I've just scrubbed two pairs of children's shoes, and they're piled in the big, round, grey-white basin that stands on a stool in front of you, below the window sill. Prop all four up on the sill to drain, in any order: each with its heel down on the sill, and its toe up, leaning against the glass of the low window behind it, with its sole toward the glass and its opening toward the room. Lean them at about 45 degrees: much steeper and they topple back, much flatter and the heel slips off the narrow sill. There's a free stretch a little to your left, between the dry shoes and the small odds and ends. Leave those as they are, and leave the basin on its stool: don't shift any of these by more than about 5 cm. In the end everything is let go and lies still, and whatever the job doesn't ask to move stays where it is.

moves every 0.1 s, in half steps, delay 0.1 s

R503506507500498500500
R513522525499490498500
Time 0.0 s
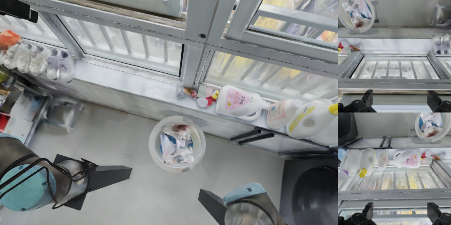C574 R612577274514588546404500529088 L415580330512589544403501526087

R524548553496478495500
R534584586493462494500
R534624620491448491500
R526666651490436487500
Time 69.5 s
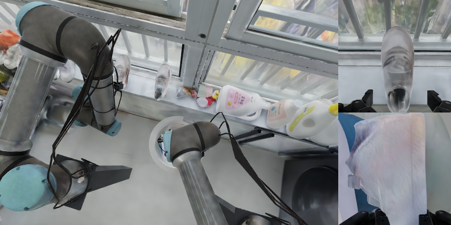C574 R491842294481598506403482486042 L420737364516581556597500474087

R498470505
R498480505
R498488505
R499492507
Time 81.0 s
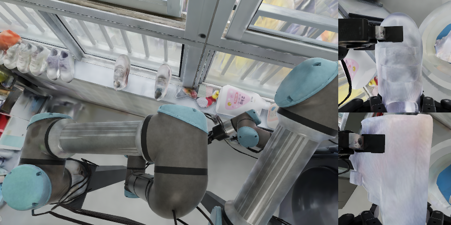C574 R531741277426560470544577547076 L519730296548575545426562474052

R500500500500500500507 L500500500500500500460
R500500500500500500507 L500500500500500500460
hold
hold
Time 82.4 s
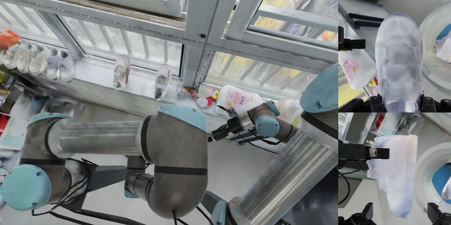C574 R546729283425560470543577546088 L519730296548575545426562474052

R508496503
R505498502
hold
hold
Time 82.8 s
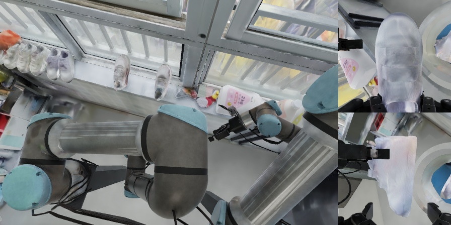C574 R548728283426560470543577546088 L519730296548575545426562474052

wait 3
L495500509497496499490
L483496530494486496490
L462490563485470491490
L434482602477450484490
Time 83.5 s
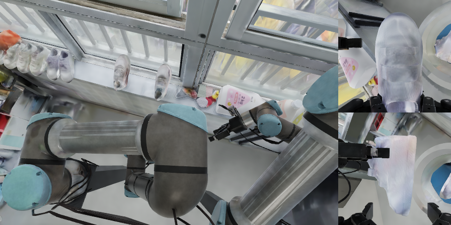C574 R548728283426560470544577547088 L519730297547576545427562472052

L401474641468430477490
L368466674460412470490
L332458696454396461490
L359466655464414468490
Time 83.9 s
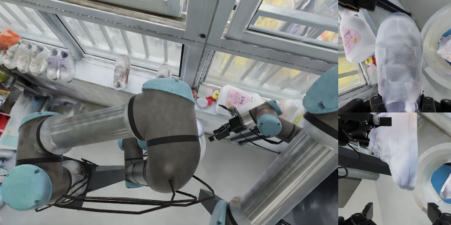C574 R548728283426560470544577547088 L509728312541577548443563447052

L331460661462404464490
L301456662461394458490
L335464627469414466490
L300458631468402457490
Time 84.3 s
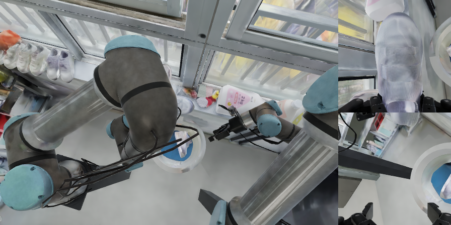C574 R548728283426560470543577547088 L489723332533580550480558421052

L272452627465392452490
L313462597474414461490
L283456593473402455490
L267452581473396451490
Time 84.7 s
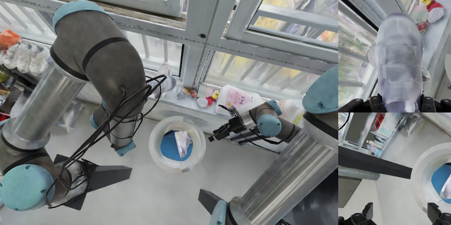C574 R548728283426560470543577547088 L465718347527581552523547415052

L312462560480416461490
L293458551480410456490
L289456538482410455490
L284456527483408453490
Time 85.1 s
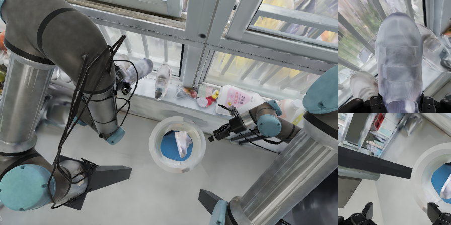C574 R548728283426560470543577547088 L440713356521582553561531427052

L294456516484412455490
L323462507486424460490
L367472501491442471490
L411480498495462480490
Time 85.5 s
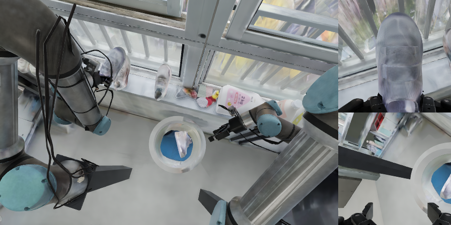C574 R548728283426560470543577547088 L416708359517582555587513453052

L448488497497478488490
L473494499499488494490
L488496499
L496498500
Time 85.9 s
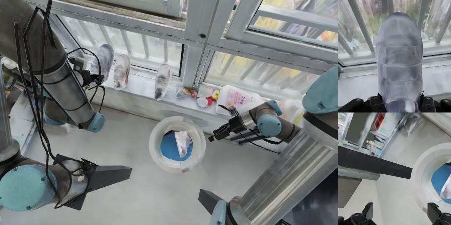C574 R548728283426560470543577547088 L408707359515582555593507464052

hold
hold
hold
hold
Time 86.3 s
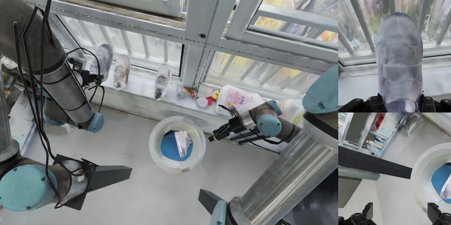C574 R548728283426560470543577547088 L407706359515582556593506465052

L493516510
L476558535499496498490
L452620563498490495490
L421682584497486493490
L395728584498482490490
L412690564499486492490
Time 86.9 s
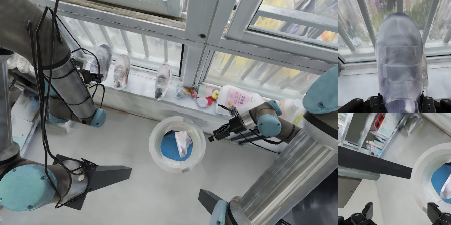C574 R548728283426560470543577547088 L403718365515582556595505468051

L409688545499486492490
L425652527499490494490
L446610516500492496490
L466572507
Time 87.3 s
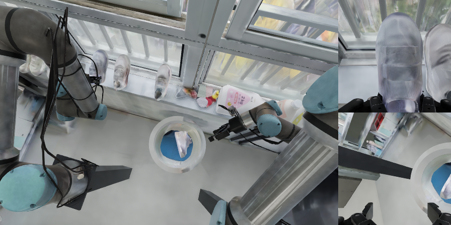C574 R548728283426560470543577547088 L392740372514582556597501474051

L481540502
L492520501
L496510500
L500506500
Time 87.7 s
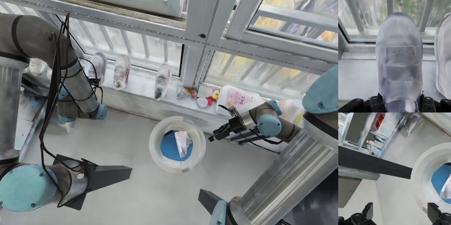C574 R548728283426560470543577547088 L388747372514581557597501476051

hold
hold
hold
hold
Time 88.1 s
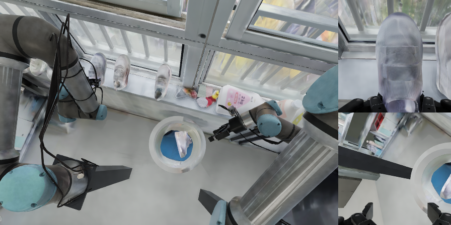C574 R548728283426560470543577547088 L388747372514581557597501476051

hold
L506512524508502499490
L516536561523502496490
L521550576529502496490
L519544566527500497490
L513532544519500498490
L509518525511500500490
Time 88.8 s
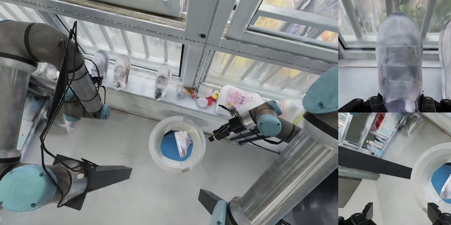C574 R548728283426560470543577547088 L390752380515575564597502475051

L503510512
L502504505
hold
hold
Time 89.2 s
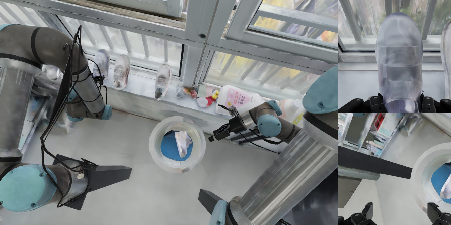C574 R548728283426560470543577547088 L391754382515573566597502475051

hold
hold
hold
L500496500500500500536
L499496498500500500536
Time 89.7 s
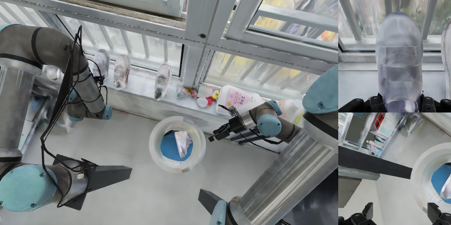C574 R548728283426560470543577547088 L391754382515573566597502475051

L498486490500500500536
L496478482500500500536
L495470474500500500534
L492466468499500498518
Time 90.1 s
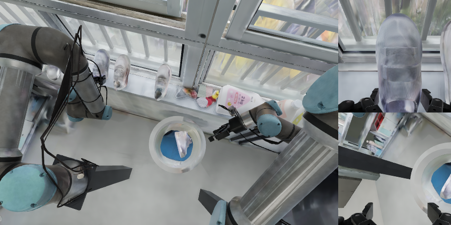C574 R548728283426560470543577547088 L391753381515573567597503475077

L492464467
L489462466
L491466469
L490466467
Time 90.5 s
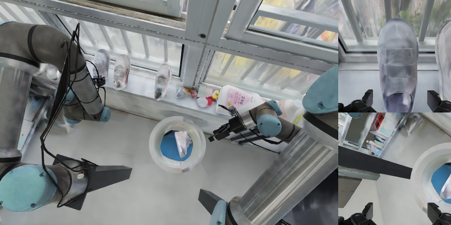C574 R548728283426560470543577547088 L390749377516573567597502475087

L490466467
L489466466
L489464466
L489464466
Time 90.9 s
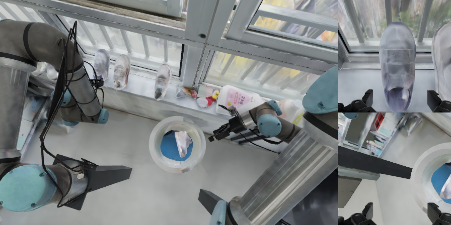C574 R548728283426560470543577547088 L389745374516573567597502475087

L489462466
L491466469
L493474475
L494484483
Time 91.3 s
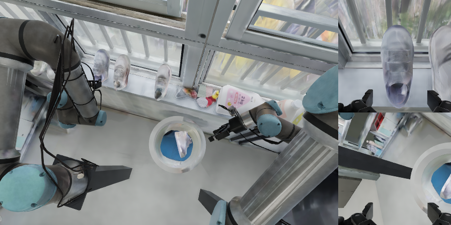C574 R548728283426560470543577547088 L389741370516573567597502475087

L495490489
L497494493
L496496495
L497498497
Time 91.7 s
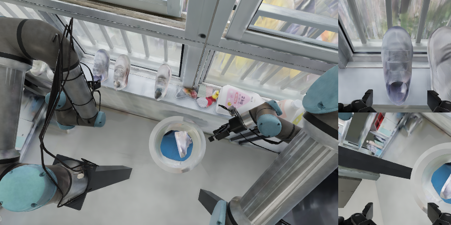C574 R548728283426560470543577547088 L388739369516573567597502475087

hold
hold
hold
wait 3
R496512500498498495500
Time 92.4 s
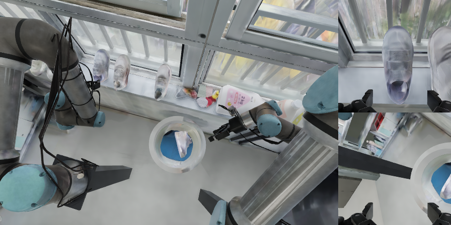C574 R548728283426560470543577547088 L388739368516573566597502475087

R488544497492496482500
R477588493484496465500
R466628489481496447500
R460652489479498435500
R461650491483502433500
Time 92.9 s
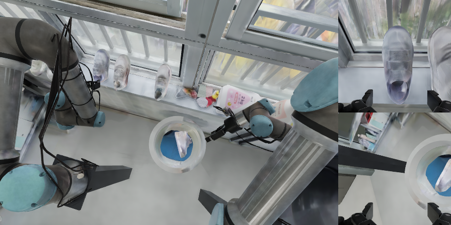C574 R546736283434567466552573544088 L388739368516573566597502475087

R466626493490504443500
R476586495495504459500
R485554496497502475500
R492528497499502487500
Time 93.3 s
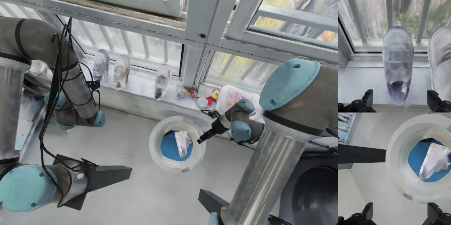C574 R542751282452579462569561539088 L388739369516573567597502475087

R497516497499500494500
R497508497
R499504498
R499504498
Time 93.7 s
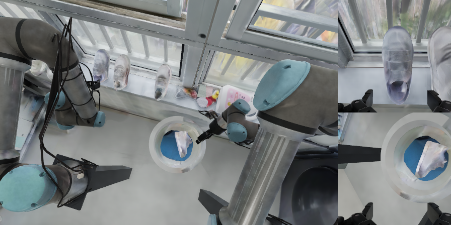C574 R541754282455581462571558539088 L388739369516573567597502475087

hold
hold
hold
hold
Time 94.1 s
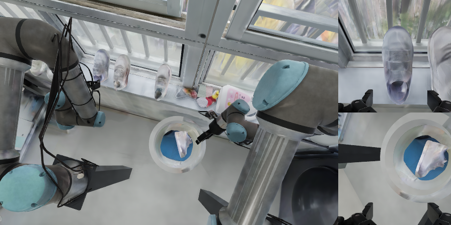C574 R541754281455581462571558539088 L388739369516573567597502475087

hold
R499508503499502498500
R493540510500502491500
R487586519500504480500
R477642526501506469500
R465694529505510458500
R452738526510516449500
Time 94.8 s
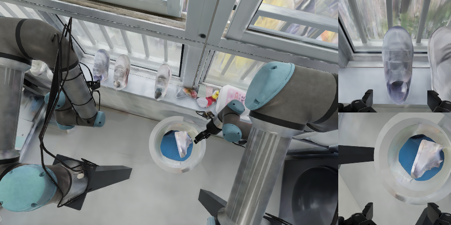C574 R540763283460584463576553538088 L388739369516573567597502475087

R443768515515520445500
R452712506513518457500
R446718492518520457500
R445716474521522460500
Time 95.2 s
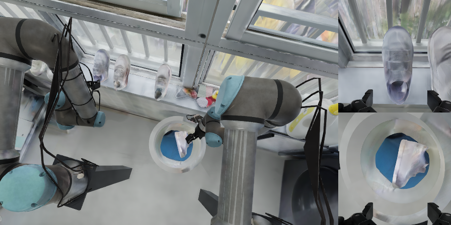C574 R534792286476592469587535534088 L388739369516573567597502475087

R441720461526524460500
R444712448527526464500
R451682445526524471500
R465636452521520478500
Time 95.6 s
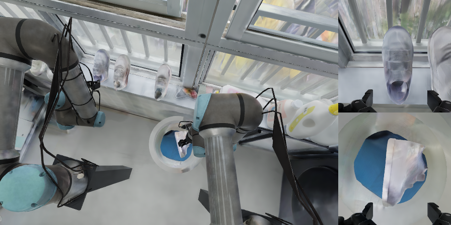C574 R527817282489597479594516528088 L388739369516573567597502475087

R478588466516514486500
R488550479509508491500
R492526488505504496500
R498512495
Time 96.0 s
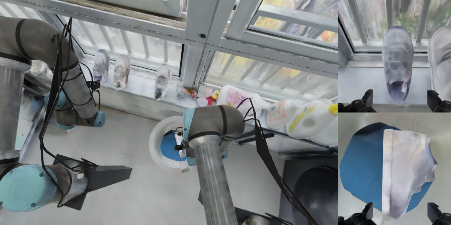C574 R524830278495599487597508523088 L388739368516573566597502475087

R498504496
R499502498
hold
hold
